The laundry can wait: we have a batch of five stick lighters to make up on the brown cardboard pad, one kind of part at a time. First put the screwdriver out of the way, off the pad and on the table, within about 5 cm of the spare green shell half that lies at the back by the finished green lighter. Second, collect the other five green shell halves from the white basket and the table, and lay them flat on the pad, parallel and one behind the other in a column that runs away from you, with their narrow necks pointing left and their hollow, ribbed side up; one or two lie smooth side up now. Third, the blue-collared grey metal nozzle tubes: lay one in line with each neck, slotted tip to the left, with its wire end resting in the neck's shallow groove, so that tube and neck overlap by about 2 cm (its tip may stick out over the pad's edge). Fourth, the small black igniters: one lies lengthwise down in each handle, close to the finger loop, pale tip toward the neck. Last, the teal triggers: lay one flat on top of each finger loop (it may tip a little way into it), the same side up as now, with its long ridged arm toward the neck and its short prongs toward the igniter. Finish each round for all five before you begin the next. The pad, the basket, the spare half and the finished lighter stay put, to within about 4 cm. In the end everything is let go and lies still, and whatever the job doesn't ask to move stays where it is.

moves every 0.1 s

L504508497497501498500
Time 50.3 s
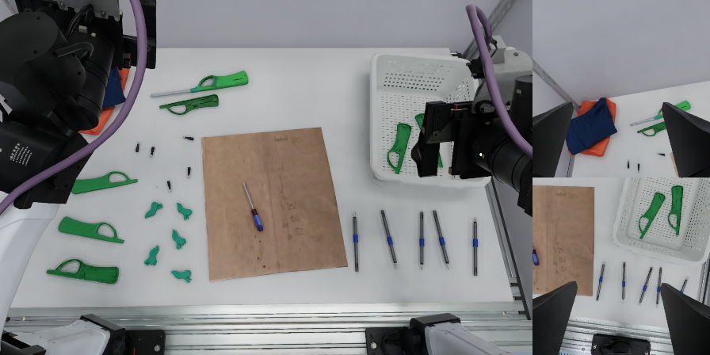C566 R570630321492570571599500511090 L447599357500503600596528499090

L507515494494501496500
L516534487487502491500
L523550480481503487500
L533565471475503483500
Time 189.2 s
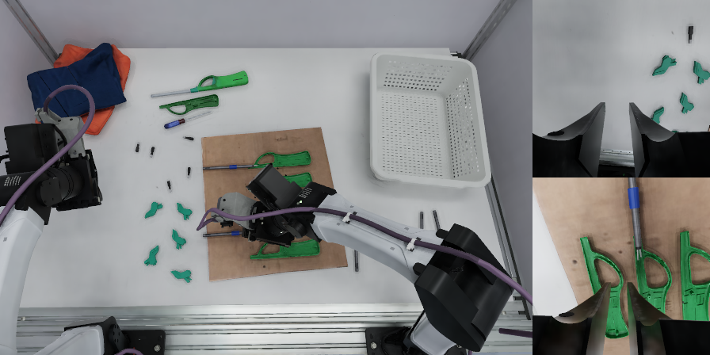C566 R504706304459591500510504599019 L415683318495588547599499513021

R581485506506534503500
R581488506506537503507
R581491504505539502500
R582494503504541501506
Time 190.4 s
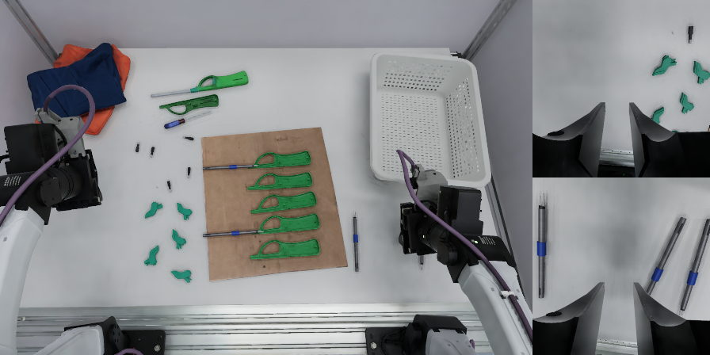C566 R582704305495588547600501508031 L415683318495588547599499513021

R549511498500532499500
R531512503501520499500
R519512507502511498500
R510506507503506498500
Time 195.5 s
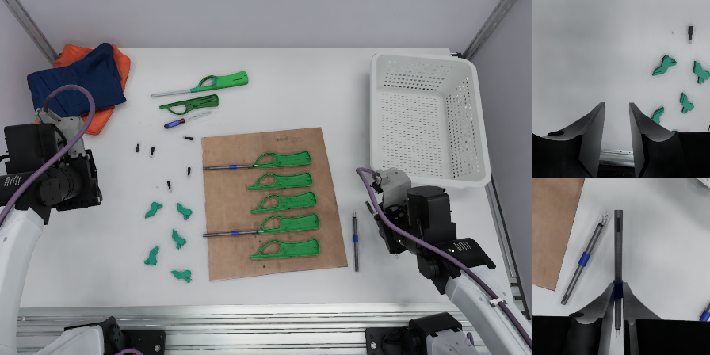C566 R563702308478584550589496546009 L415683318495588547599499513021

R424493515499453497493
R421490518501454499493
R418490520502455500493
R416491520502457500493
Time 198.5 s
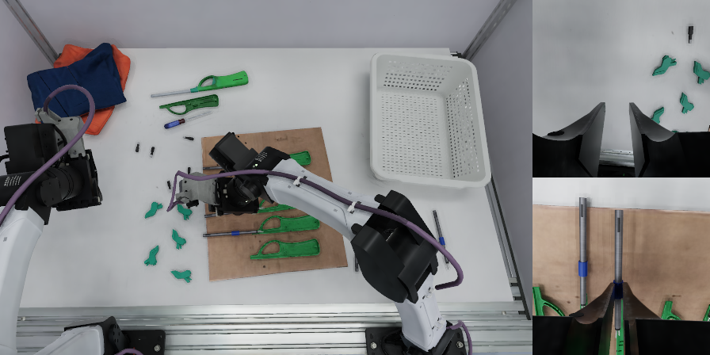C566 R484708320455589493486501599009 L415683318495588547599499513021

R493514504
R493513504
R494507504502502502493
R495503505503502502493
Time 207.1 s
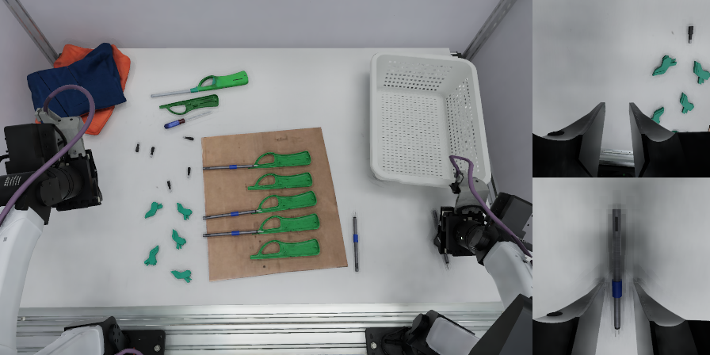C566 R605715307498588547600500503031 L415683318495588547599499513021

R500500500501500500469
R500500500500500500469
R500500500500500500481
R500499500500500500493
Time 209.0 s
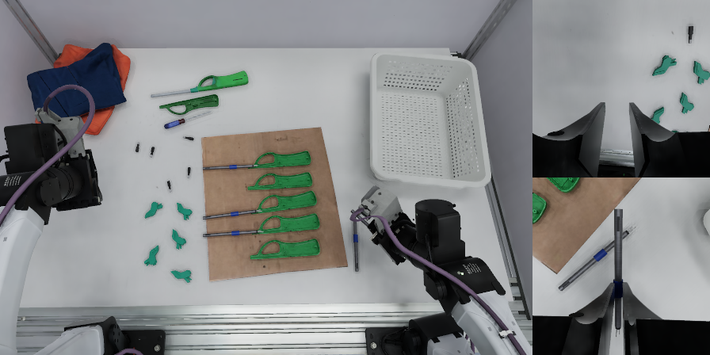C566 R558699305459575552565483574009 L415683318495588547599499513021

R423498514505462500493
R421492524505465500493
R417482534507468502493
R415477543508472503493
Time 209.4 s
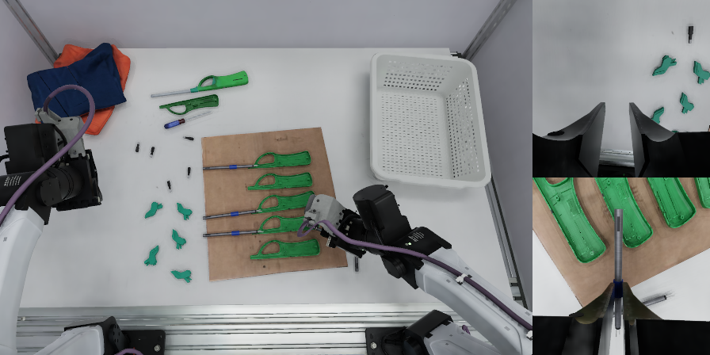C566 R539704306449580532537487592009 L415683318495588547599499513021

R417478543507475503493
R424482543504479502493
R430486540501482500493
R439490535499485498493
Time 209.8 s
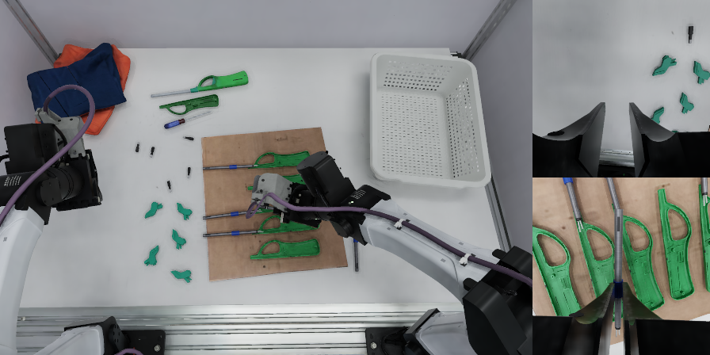C566 R512700320444580521515485598009 L415683318495588547599499513021

R445493530496486497493
R452497523494487496493
R457500520493488495493
R462503516493489494493
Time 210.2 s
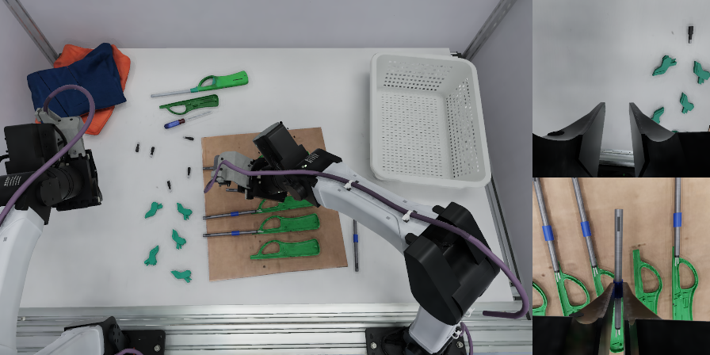C566 R496700330445582513505487599009 L415683318495588547599499513021

R464505513492490494493
R470508510492491494493
R475509507491492494493
R484513503491494494493
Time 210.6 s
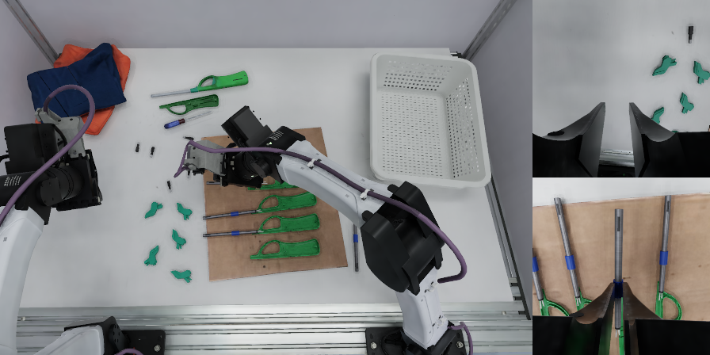C566 R485702336449586506499492600009 L415683318495588547599499513021

R489514500491494494493
R494514496492495495493
R496513495493496496493
R498507494495496498493
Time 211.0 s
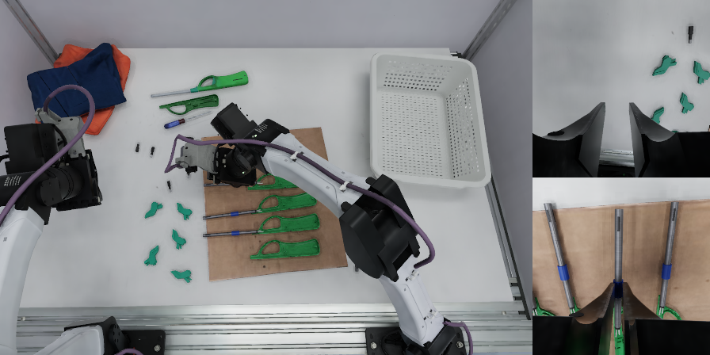C566 R483708337455589500497498600009 L415683318495588547599499513021

R498501495496496500493
R497497496498497501493
R496495497498497502493
R496496498498497502493
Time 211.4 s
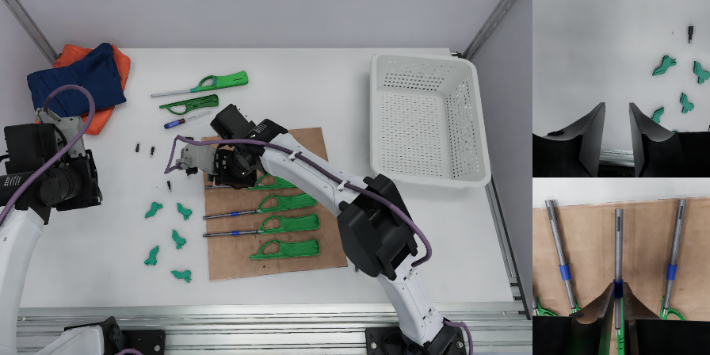C566 R483708336456590499497500600009 L415683318495588547599499513021

R496496498498497502493
R496497499499497502493
R498500498
R500502498
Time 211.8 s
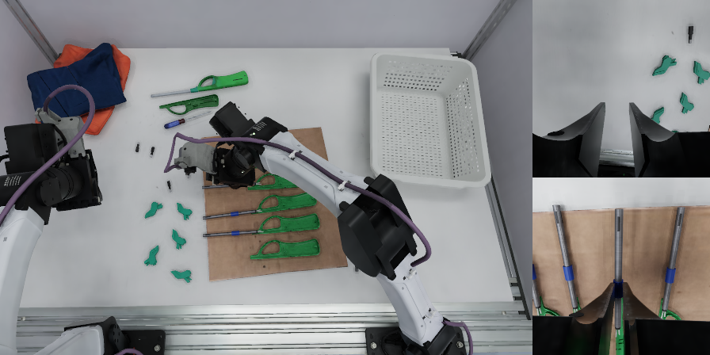C566 R482707336454589497494500600009 L415683318495588547599499513021

R501502499
hold
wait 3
R499507502
R497513504
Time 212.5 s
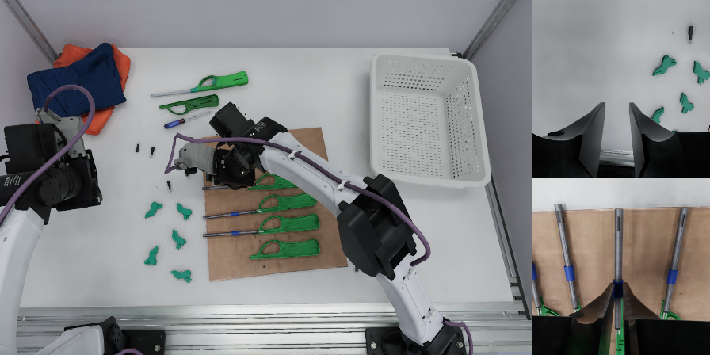C566 R482708335454589496493501600009 L415683318495588547599499513021

R497515504
R496513505
R496507505
R496502505502501502493
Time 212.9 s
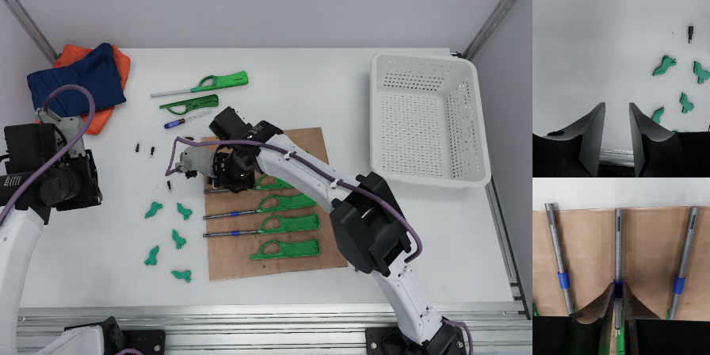C566 R482712335455589495493502600009 L415683318495588547599499513021

R497501505
R498501503
R498501503
R499501502
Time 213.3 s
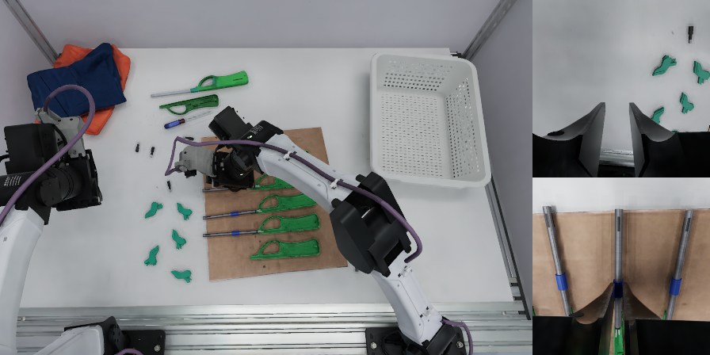C566 R482712336455589496493502600009 L415683318495588547599499513021

R499502502
R499502502
R500502501
R501502499
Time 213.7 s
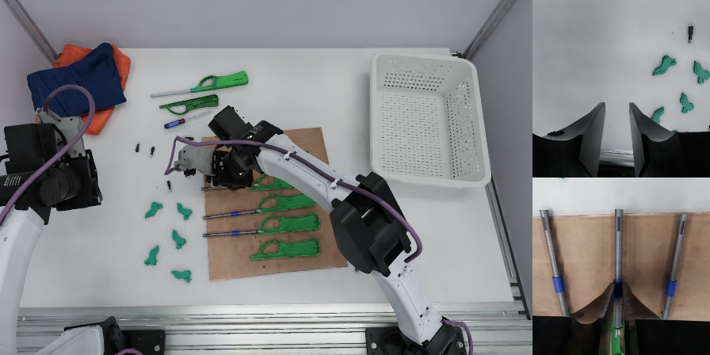C566 R481712337454588497493500600009 L415683318495588547599499513021

R502503499
R502503498
R502501499
hold
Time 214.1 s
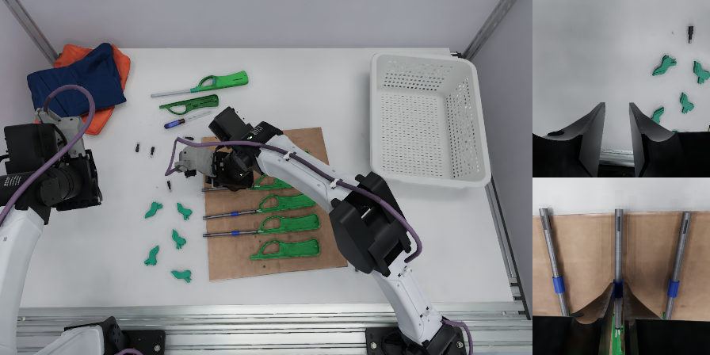C566 R481713336454589496494501600009 L415683318495588547599499513021

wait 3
R501499500500500499514
R500499500500500499511
R500499500501500500510
hold
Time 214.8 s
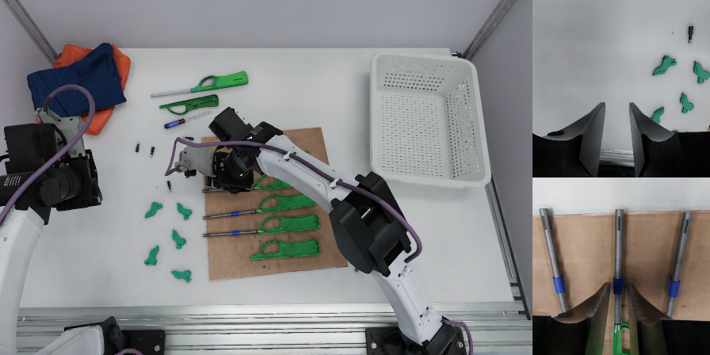C566 R481713336454589496494501600019 L415683318494588547599499513021

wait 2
R500495501
R500493501
R500488501
R500483501
R500477501
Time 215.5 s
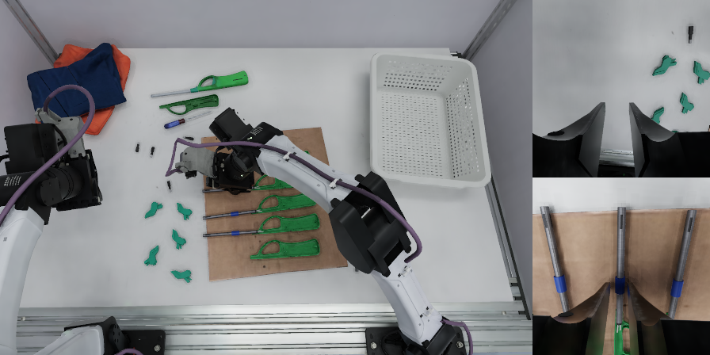C566 R482713336455589496494502600019 L415683318494588547599499513021

R499470502
R497464504
R497461504
R503467501502501501500 L508502499500502499500
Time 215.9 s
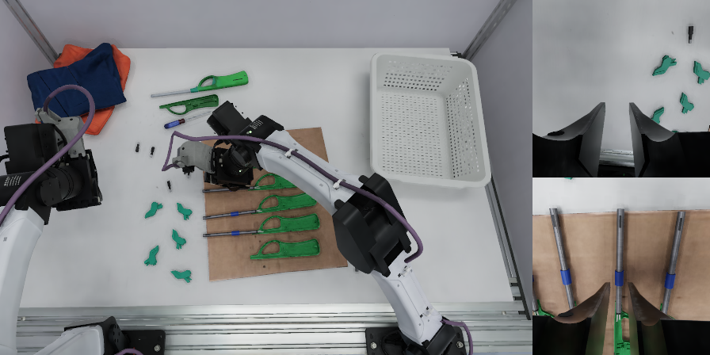C566 R481708336455589496494502600019 L415683318494588547599499513021

R509473498501503500500 L517503498500503499500
R522477494501507499500 L537506495499506498500
R533475492502510499500 L555509492498509498500
R547470490503515500500 L571513488497511497500
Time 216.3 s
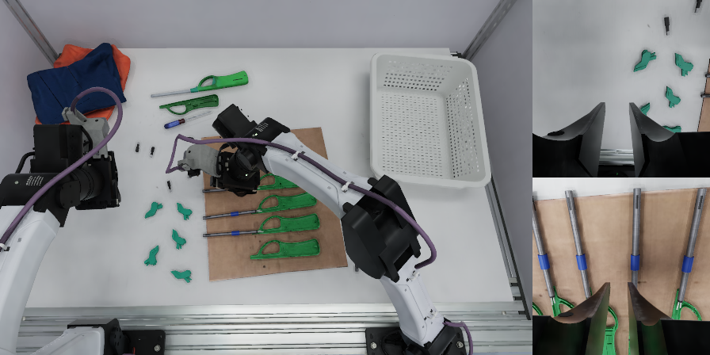C566 R486707332458590494497505600019 L424684318499589546600498504021

R553465496505519501500 L578513486497511497500
R563463498507524502500 L581514486497509497500
R569464498507528502500 L581516488497507497500
R574467494507531501500 L580519490497505498500
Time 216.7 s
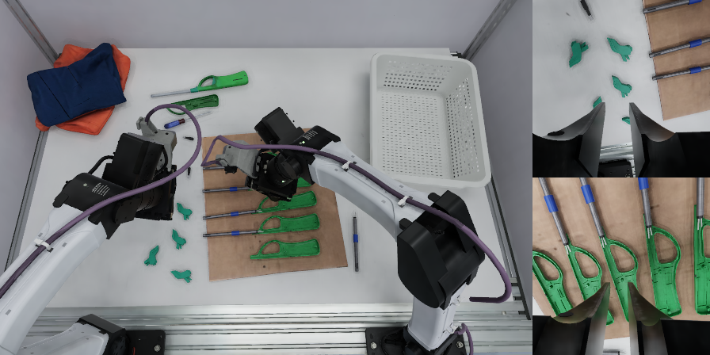C566 R509699327459591505521504598019 L454688313511591540599496483021

R576469492506533501500 L581516494499503498500
R577470492506535501500 L584509498502500497500
R578473490505537500500 L587504501504498495500
R578475489505539500500 L588504502505495495500
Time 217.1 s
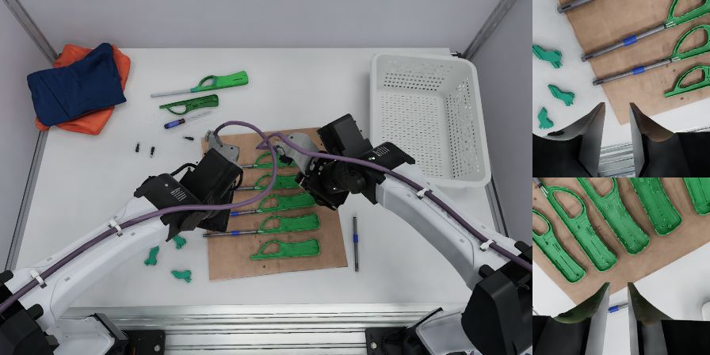C566 R533691323463590521553501585019 L480694310514592536597495475021

R579477487504540499500 L588506500504493495500
R579479484503542499500 L587508499504491495505
R580481482501543499500 L587508498504490495505
R579484480500545499500 L584508497504489495505
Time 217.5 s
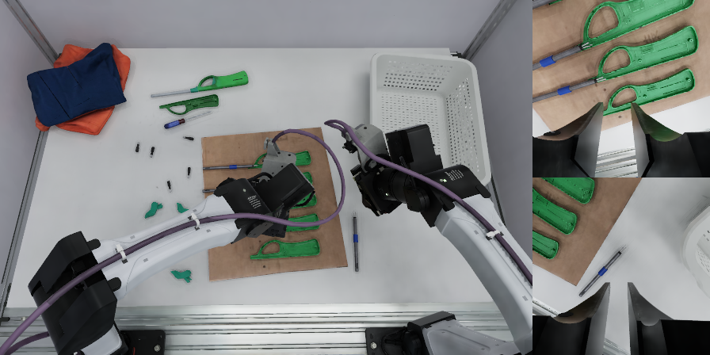C566 R557683320475588539583499556019 L508698309516591538597492476025

R578485478499546499500 L583507496504488496500
R576487476499547499500 L573509494503487497500
R575487475499547500500 L565510493502487499500
R570489476499546500500 L553512493502487500500
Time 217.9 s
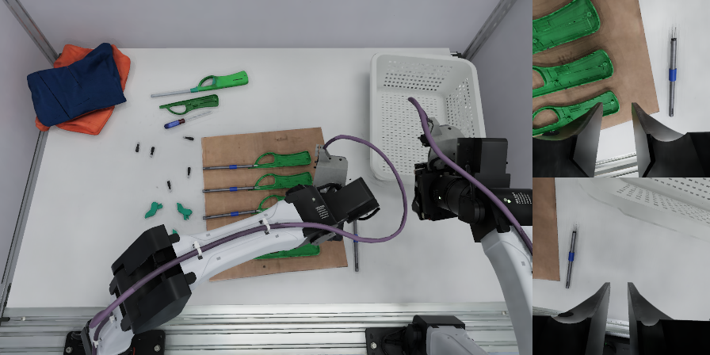C566 R581678315495587548599500511019 L535701308519589541598487483026

R565489477499543500500 L546512495502487501500
R553491481499537499500 L534512495502489502500
R545489485500531499500 L527512496502490502500
R534487490502523498500 L517513497502492503500
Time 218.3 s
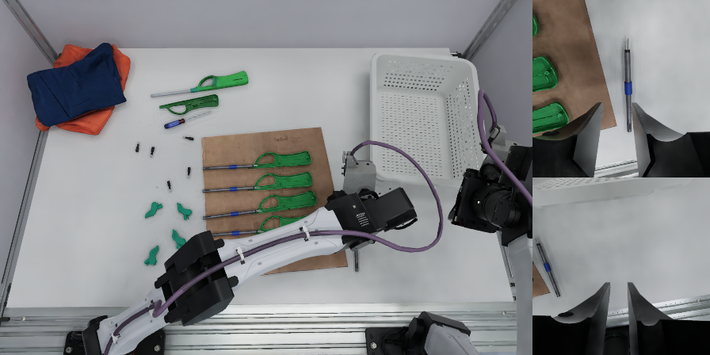C566 R597677309511589545596501473019 L550705307518588544598484490026

R527486494503518498500 L512512498502493503500
R518486498503511497500 L506514499502494504500
R512487500503507497500 L503515500501496504500
R508488502502504496500 L499512500501497504500
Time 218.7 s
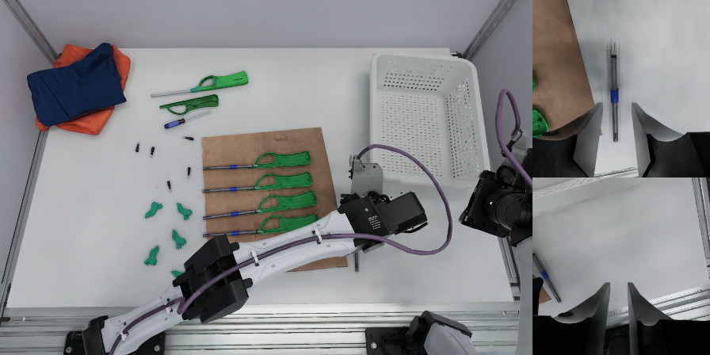C566 R601677308515589544593502464019 L554708307516588544599485494026

R507488502502503496500 L497507499502498503500
R507488502502503496500 L496503499502498503500
R507488502502502496500 L497501499502498502500
R506490502502502497500 L497501499502498502500
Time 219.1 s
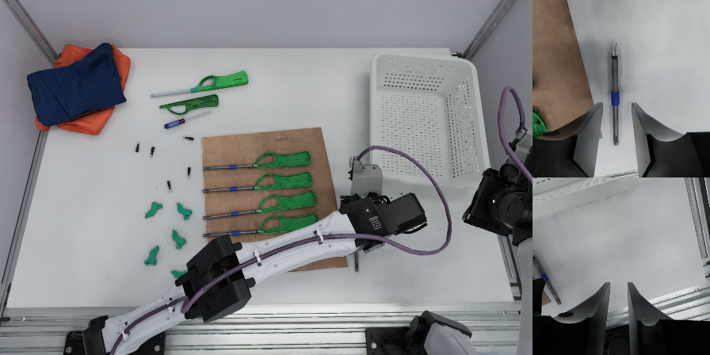C566 R602675309518588545592501462019 L554710307516588544599485494026

R504495500 L497501499502498502500
R502498499 L497501499502498502500
L497501499
hold
